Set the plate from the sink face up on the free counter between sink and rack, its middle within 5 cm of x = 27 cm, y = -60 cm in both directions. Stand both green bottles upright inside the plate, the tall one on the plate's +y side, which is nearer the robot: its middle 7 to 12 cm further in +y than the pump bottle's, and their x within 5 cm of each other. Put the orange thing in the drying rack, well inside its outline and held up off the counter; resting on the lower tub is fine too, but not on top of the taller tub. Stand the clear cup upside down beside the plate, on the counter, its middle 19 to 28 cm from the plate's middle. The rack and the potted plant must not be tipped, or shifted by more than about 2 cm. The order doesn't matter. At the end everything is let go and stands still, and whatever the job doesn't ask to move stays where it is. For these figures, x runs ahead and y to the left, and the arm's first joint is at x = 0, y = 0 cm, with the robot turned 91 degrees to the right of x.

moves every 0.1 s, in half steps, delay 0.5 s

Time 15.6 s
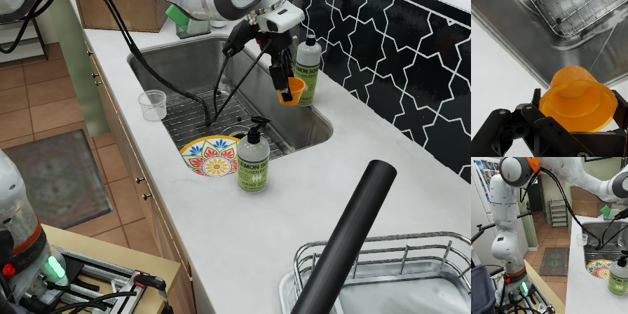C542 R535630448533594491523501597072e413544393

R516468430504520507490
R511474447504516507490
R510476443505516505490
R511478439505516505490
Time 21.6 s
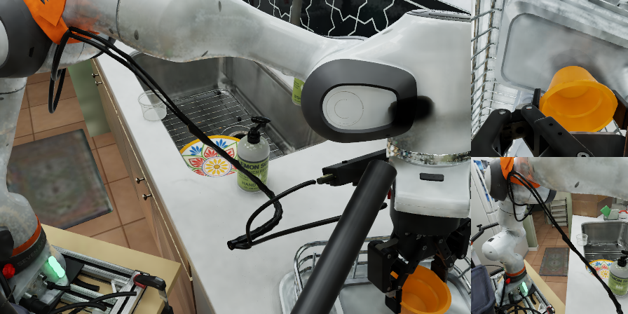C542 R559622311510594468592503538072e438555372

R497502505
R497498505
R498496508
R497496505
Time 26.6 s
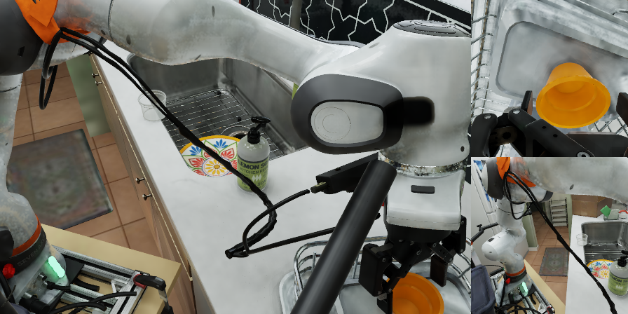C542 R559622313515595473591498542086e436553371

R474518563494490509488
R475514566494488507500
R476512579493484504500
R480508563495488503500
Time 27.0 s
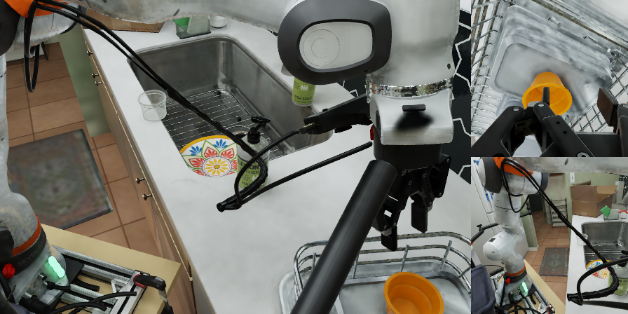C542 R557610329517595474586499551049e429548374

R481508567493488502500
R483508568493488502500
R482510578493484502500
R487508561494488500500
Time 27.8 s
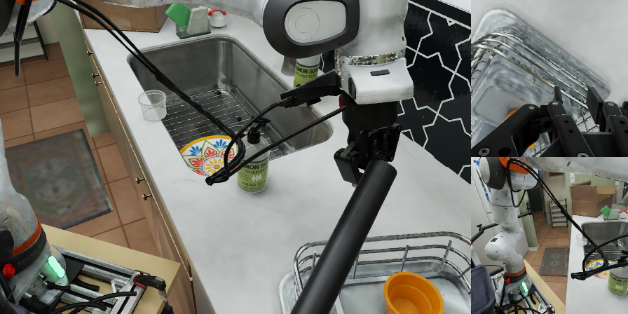C542 R553614351515595474576505565032e423545378

R488508563494488500500
R490510565494486500500
R488512573494484500500
R490510557494488500500
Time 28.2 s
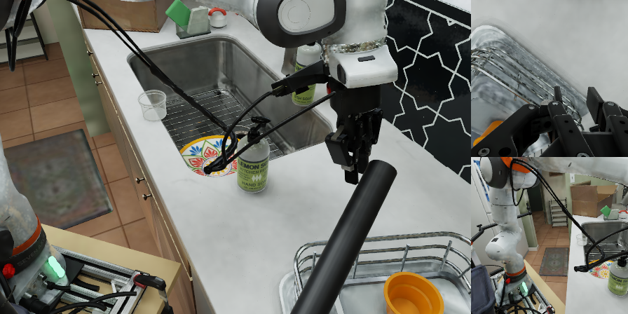C542 R551616364516595474569508572032e420544379

R489512559494486500500
R489514561494486500500
R486516571492482500500
R488512555494486500500
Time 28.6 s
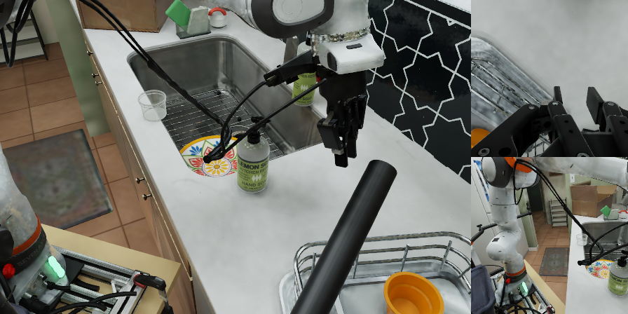C542 R549618376517595475562509578032e418543381

R486518556494486500500
R484522556493484502500
R481526565493482502500
R485522550494486500500
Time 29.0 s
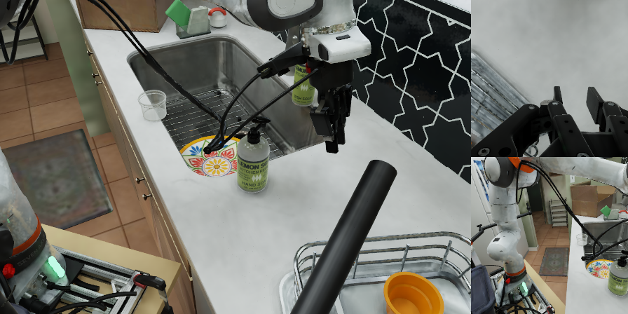C542 R548620388518595475556511582032e418543383

R485526552494484500500
R483532551493484502500
R479540559493482502500
R484532546494486500500
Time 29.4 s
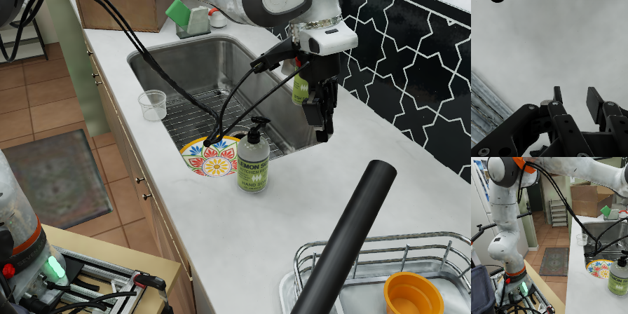C542 R545623399518595476548513587032e417543385

R482538545494486500500
R480544545493484502500
R475552551495482503500
R484542539496486501500
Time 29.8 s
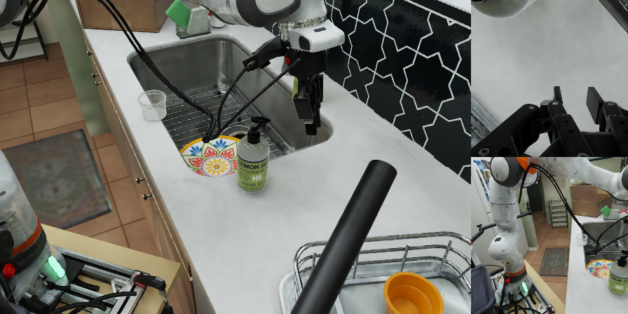C542 R541627409519595477540514591032e416543387

R482546539496488501500
R480552538493486502500
R475562543493484502500
R483552533493488502500
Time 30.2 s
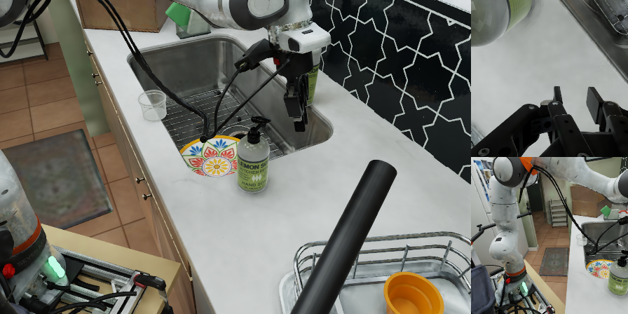C542 R537632419519596478532515594032e415544389

R481556532496488501500
R480560532496488501500
R472568536495486503500
R481556528496490501500
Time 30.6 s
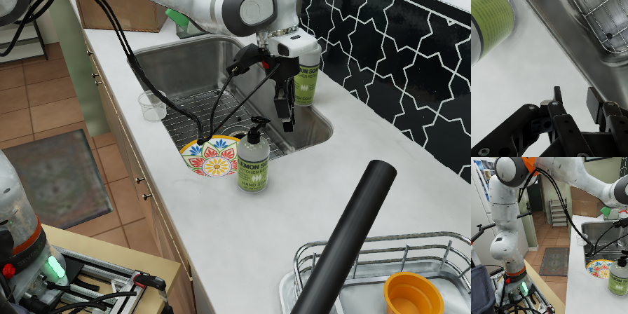C542 R531639427518596479524516596032e415544390

R478560530496488501500
R478562530496488501500
R471570534495486503500
R481558526495490503500
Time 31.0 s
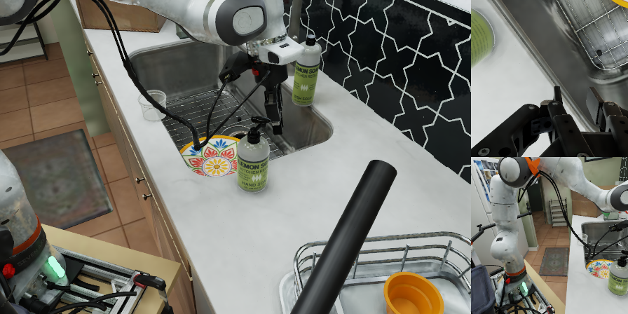C542 R526646433517596480517517597032e414544392

R479562528495490503500
R478564531498488501500
R472572536498488501500
R481560528498490501500
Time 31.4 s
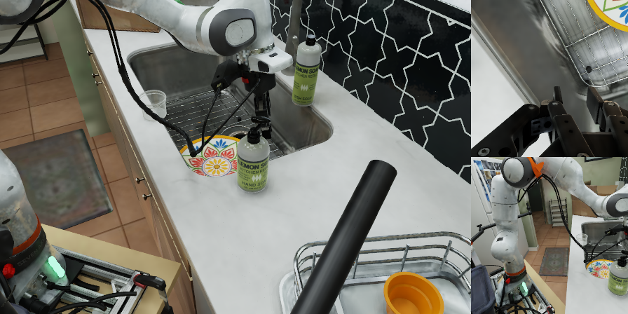C542 R520655439517597481510517598032e415545394

R478560531495490503500
R477562535495490503500
R473568543495488503500
R481558534496490501500
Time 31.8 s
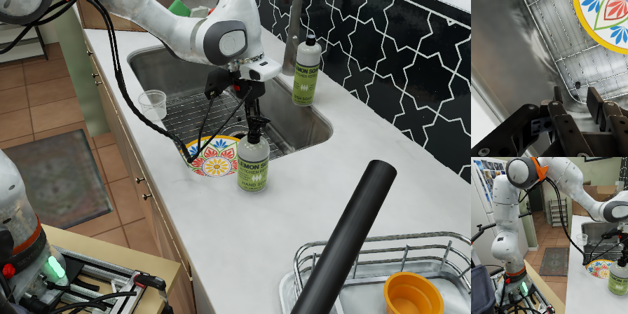C542 R515663445516597482504518598032e415546397

R480558538495490503500
R479558542493492502500
R475562551491490502500
R485552544492494500500
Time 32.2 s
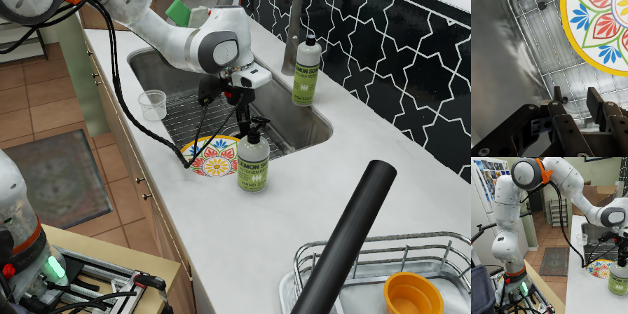C542 R509671451515597482497518598032e416548400

R487550550490494499500
R490550557488494497500
R485552566484494498500
R493544554486498497500
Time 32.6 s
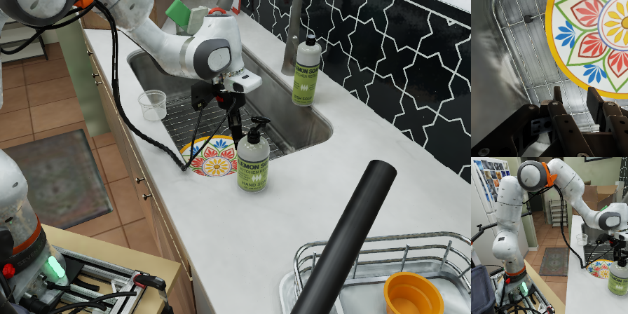C542 R502679457513597482491520598032e417550404

R490542555482500498500
R490538557478500497500
R485538566476498498500
R494532556478500497500
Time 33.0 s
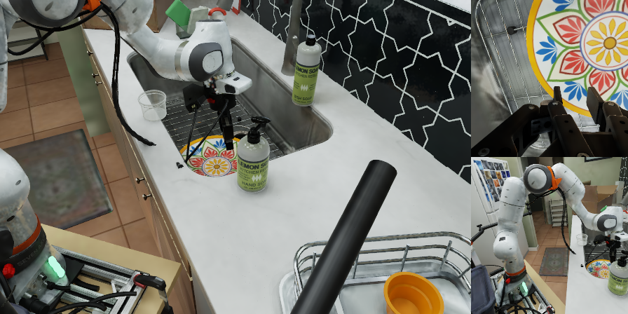C542 R496685465512597480484522596032e418553409

R493534560477500494500
R494534564475500494500
R488534573472500495500
R495530561477500494500
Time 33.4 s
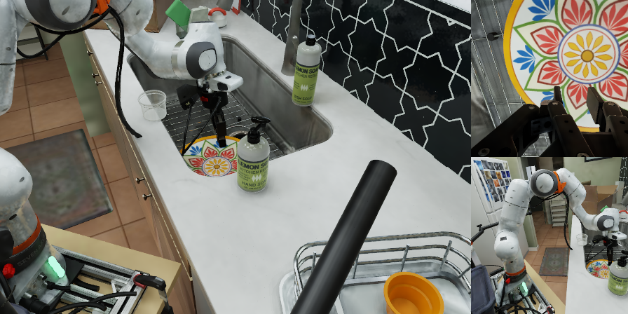C542 R490690474513596476480526594032e418558415

R496532565477500494500
R496534565475500494500
R493534570475500494500
R497530561477500492500
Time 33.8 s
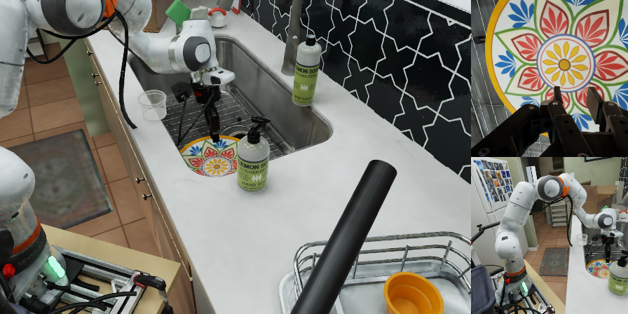C542 R485693483513594469477534591032e417564423

R498530557480502491500
R502528548482502491500
R506524543482502491500
R507522537484502492500
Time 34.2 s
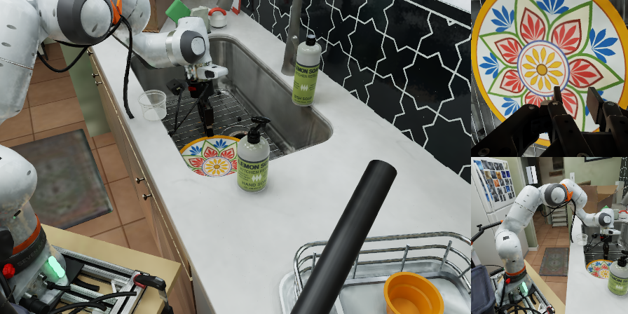C542 R480696492513592462474540588032e417572430

R506520533485502492500
R508518527487502493500
R509516521487502493500
R508516518487502493500
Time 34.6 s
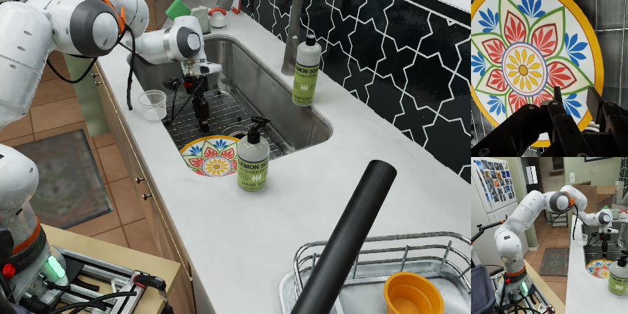C542 R476699501514588455472547583032e416583437

R508514517487502493500
R506516516489500493500
R507514512489500493500
R509512504491500494500
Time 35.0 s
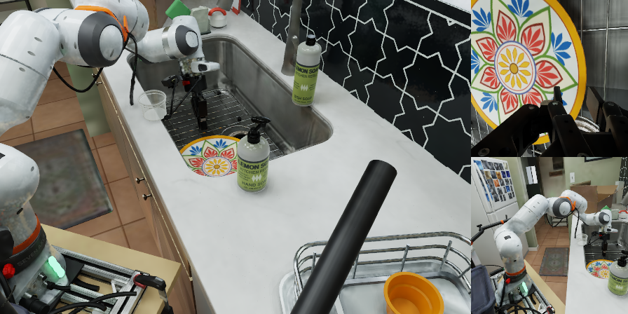C542 R474701506515586452471551581032e415591441

R512510501491500494500
R513508497493502494500
R514506495493502494500
R512506493493500494500
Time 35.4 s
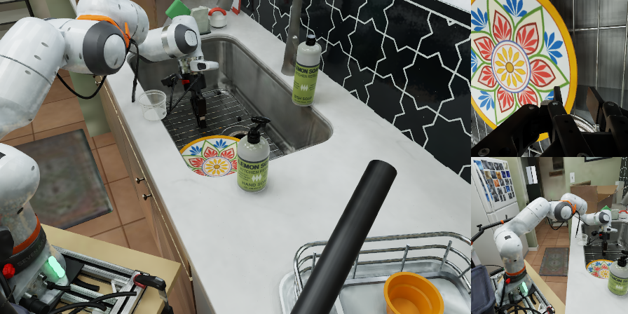C542 R473702509516585450472553580032e415597443

R511504497495500495500
R510502501
R507498504
R505494503
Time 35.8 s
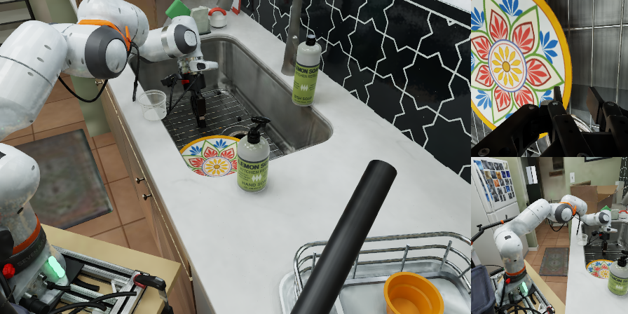C542 R473702510516585449472553580032e415600444

R501494502
R500496500
hold
hold
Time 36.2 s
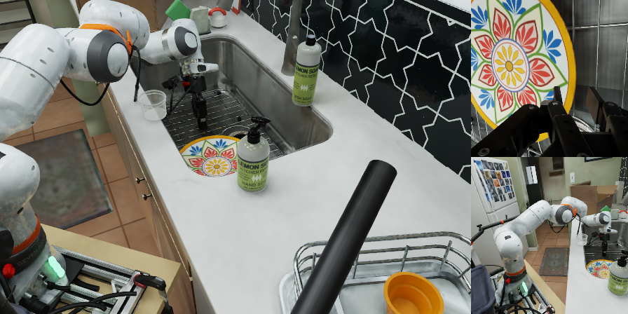C542 R474704509517583447472556578032e415602444

hold
hold
hold
R497500497
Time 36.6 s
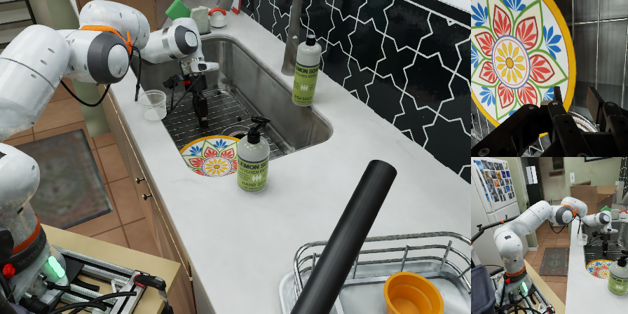C542 R475703510518583447473556578032e415603444

R497500497
R497500497
R497500497
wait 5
R501502496
R500506494
R502508492
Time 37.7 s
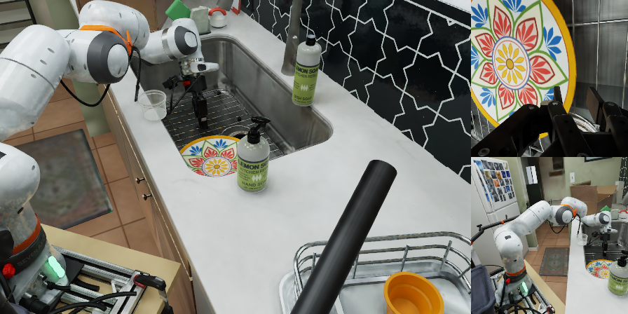C542 R475703509518583447473556578032e415603444

R504512493
R506516493
R505514495
R506516493
R506516493
R507514496
R508514494
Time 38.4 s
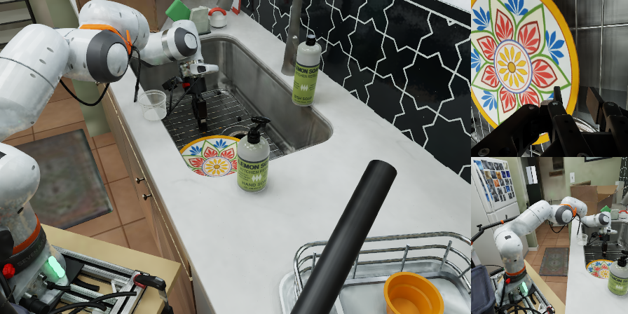C542 R474704508517582446473557578032e415602444

R510514494
R509514496
R509514496
R509516496
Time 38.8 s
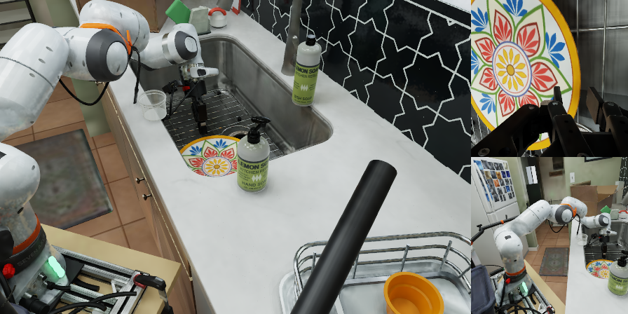C542 R474706506517582445473557578032e415602444

R509514496
R509516496
R510516494
R511514497
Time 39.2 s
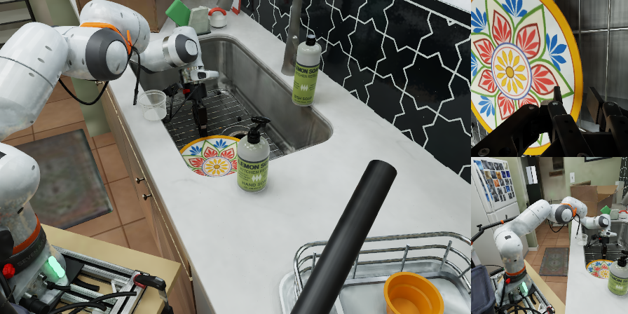C542 R474708505518582445474557577032e415601444

R511514497
R511516497
R511514497
R511516497
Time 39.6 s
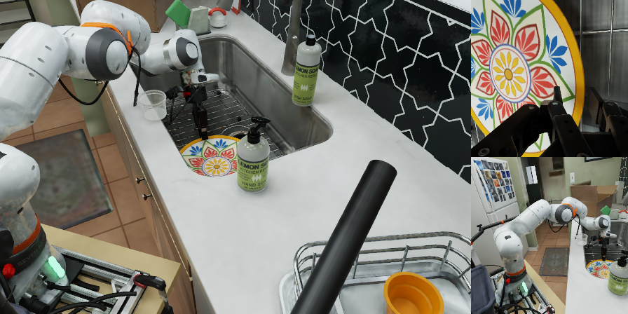C542 R475710503517582445474557577032e415601444

R511516497
R511514497
R511516497
R512522495
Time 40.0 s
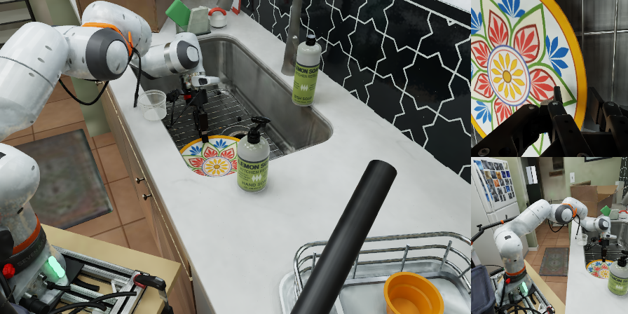C542 R475712502517582445474557578032e416601443

R512524495
R500500500500500500500
hold
hold
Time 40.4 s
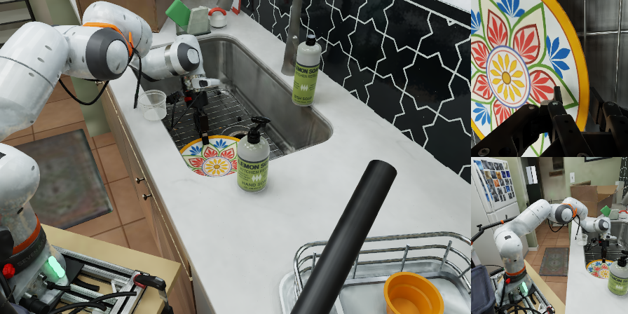C542 R475713501517582445474557578032e416600443

hold
R500500500500500500468
R500500500500500500468
R500500500500500500472
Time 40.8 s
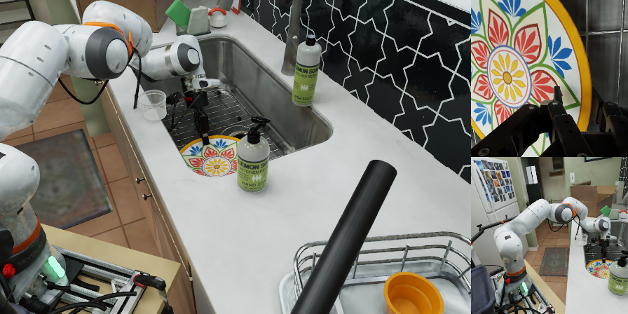C542 R476713500517582445474557578032e416600443

R500500500500500500481
R500500502500500500481
R500500502500500500481
hold
hold
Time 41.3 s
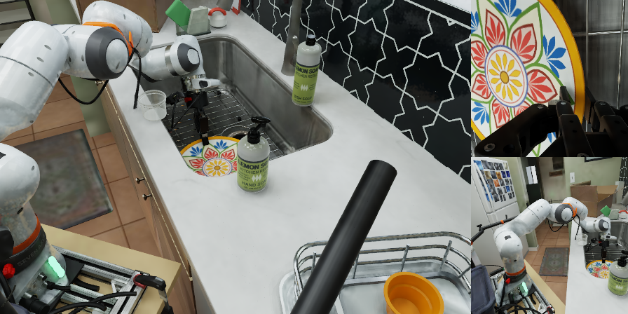C542 R476713500518582445474557578019e416600443

hold
hold
R507474496494498499490
R515448489488496497490
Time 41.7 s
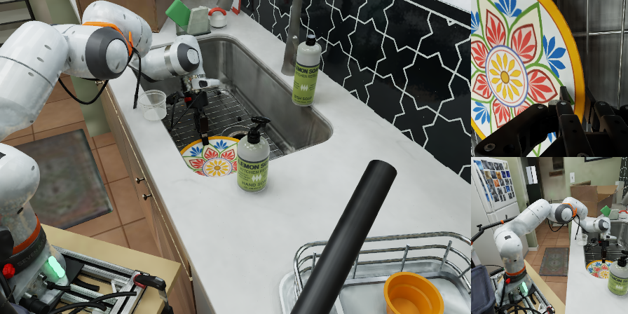C542 R476713500518582445474558577019e416600443

R520424485483492494490
R524410486481490493483
R525394482478484490485
R526382478476478488488
R525374473474474487490
R520370468472472487492
R514366462472470487493
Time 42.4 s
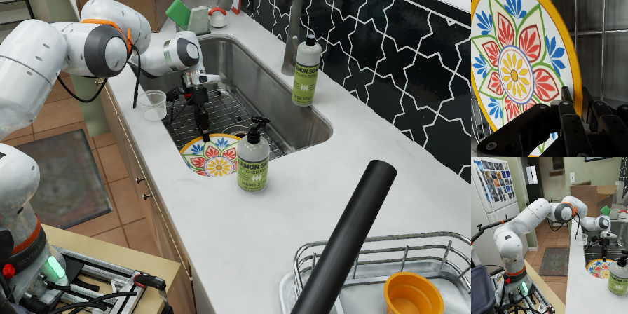C542 R477707498520578441475562574014e415598443

R511358457473470485494
R503344455475470485494
R495334455477470486494
R484326459479468484494
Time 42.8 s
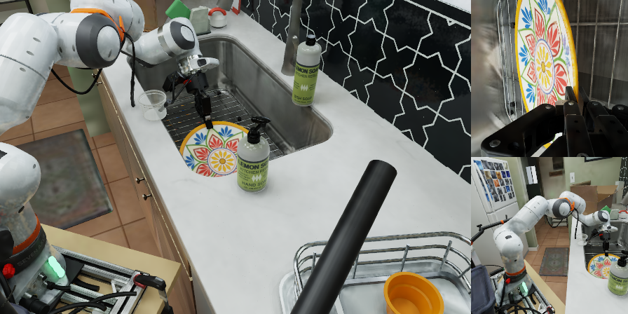C542 R481690496530570435473571565006e412592442

R475322461481468485494
R468322463483466485494
R466322465485466486494
R475372467488476491494
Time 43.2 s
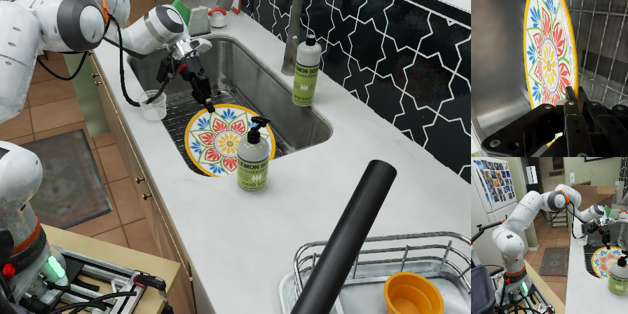C542 R483672493544560433471580553006e406581440

R487422468491486496494
R499466473492492498494
R510488478492496498494
R512492486492496498494
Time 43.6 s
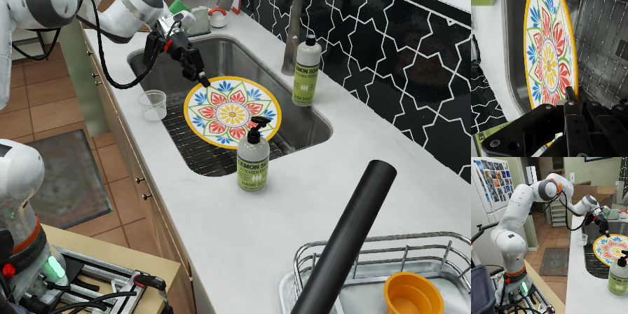C542 R480648492559551438471586543006e399566432

R507492496
R503490505
R500492508
R500494508
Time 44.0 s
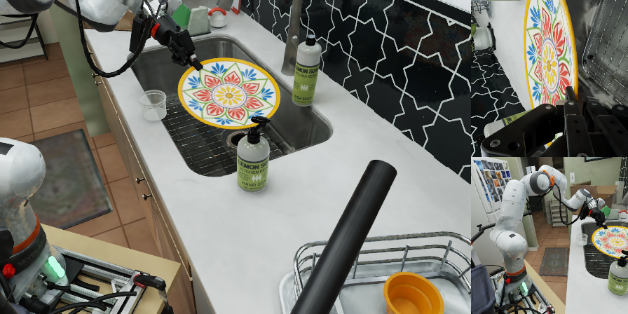C542 R476636489565548441470587539006e395557425

R500496506
R501498502
R501500502
hold
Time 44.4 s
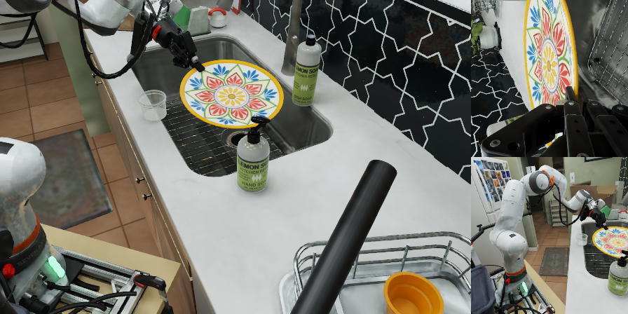C542 R477635487566546440471589536006e394557424

hold
hold
R507462479498498501494
R513422456496494501494
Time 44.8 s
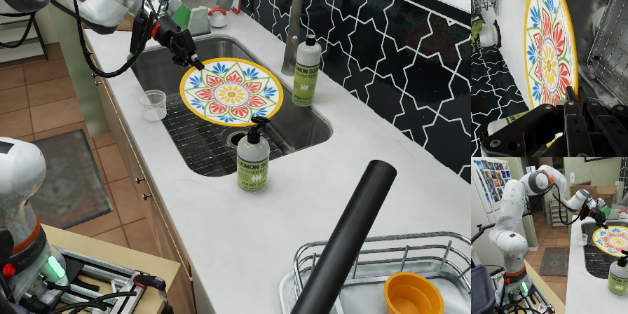C542 R477635487566546441470589536006e394557424

R519384435496492501494
R517364416493492502494
R514358404493492502494
R511362400491492502494
R523376394491492502494
R536390389491490502494
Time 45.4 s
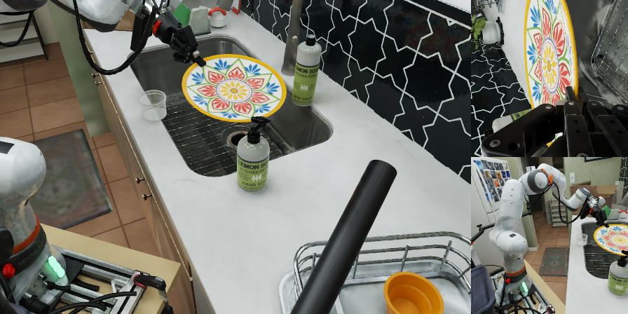C542 R479630486568545442470589534006e394554421

R549424397492492500494
R557452405494494500494
R561476421496494499494
R544492449498494500494
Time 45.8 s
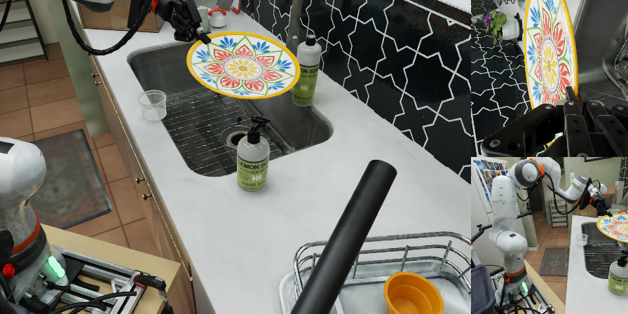C542 R484608476570544444468590531006e393545407

R548502456498494500494
R554508458499494498494
R566510453499494498494
R553506460
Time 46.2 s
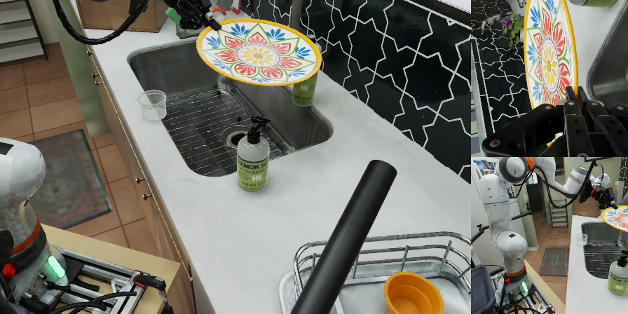C542 R492595461571543444467590527006e394539394

R556506458
R560506457500494498494
R569508454500494498494
R554506464
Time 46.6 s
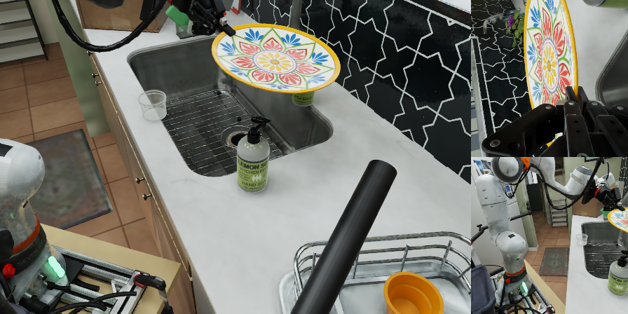C542 R500595453572542445466591525006e395538389

R555506460
R559506461500496498494
R569506456501494496494
R556504465
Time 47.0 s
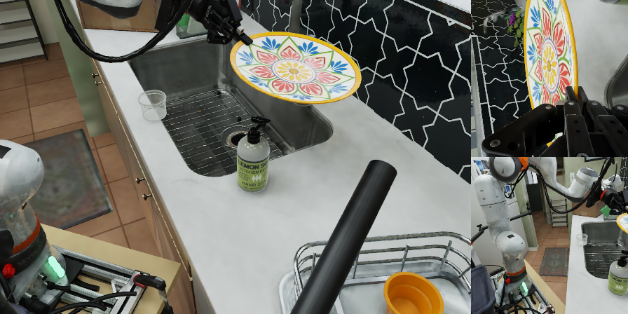C542 R509597446573541446466591524006e396538386

R559506461
R561508462
R570508458
R560506468
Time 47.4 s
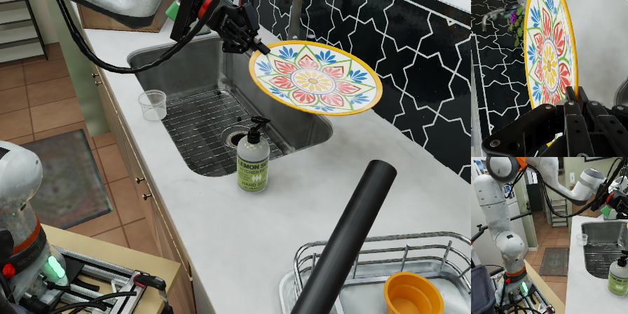C542 R518599439574541446466591523006e397538385

R562516466
R566524469499504498494
R573534465499506498494
R562524474499506496494
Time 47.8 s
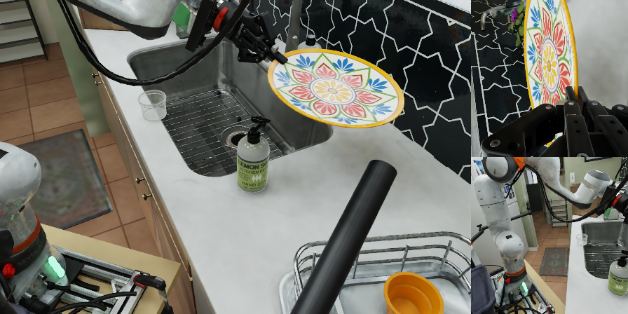C542 R527601432575541448466591523006e399538384

R558536482501512496494
R554548489503518497494
R554564489505526497494
R544552497507522498494
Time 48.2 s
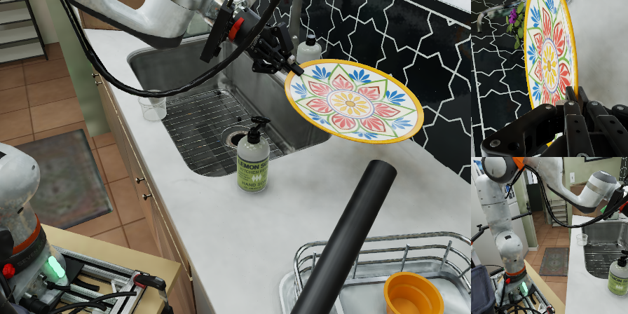C542 R535605425574542448465591524006e401538384

R536562503507526498494
R527570509509532498494
R521582507510536501494
R517590506510538501494
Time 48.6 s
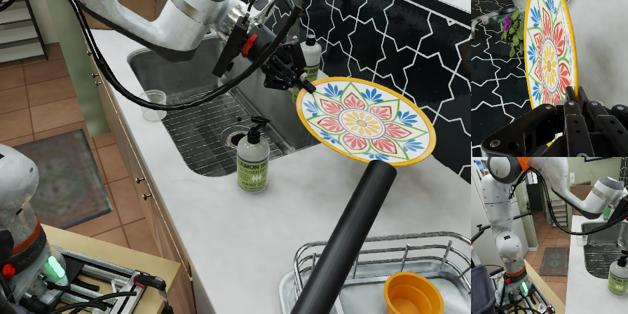C542 R541612419571543444465590524006e404540389

R512594503510540502494
R509588504510538502494
R504582501513530505494
R502574500515524506494
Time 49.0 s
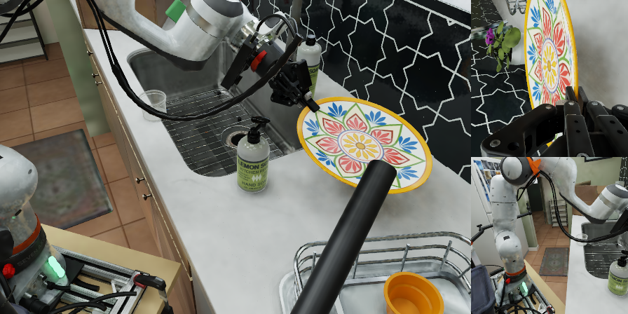C542 R543621417565545439465589529006e409544396

R500550500513518505494
R500544500516514504494
R495546503519510507494
R491556502520510509494
